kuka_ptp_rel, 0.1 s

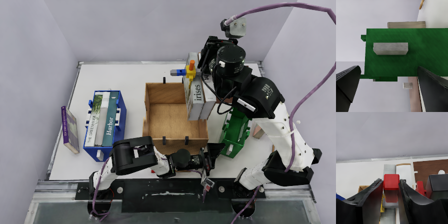R joints 51 85 123 -47 47 16, 308 -114 510, 99 6 -11, 4 -99 -16, 20. L joints -77 123 49 75 8 90, 138 -211 117, 10 -99 1, 0 -1 -100, 86. Camera -162 15 944, 51 -1 -86, -1 -100 0

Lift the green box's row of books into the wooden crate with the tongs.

R: PTP_REL {A1 0.05, A2 -0.25, A3 -1.09, A4 0.58, A5 -0.08, A6 0.12}
R: GRIP(0.0)
L: PTP_REL {A1 0.05, A2 0.00, A3 0.04, A4 -0.04, A5 0.06, A6 0.00}
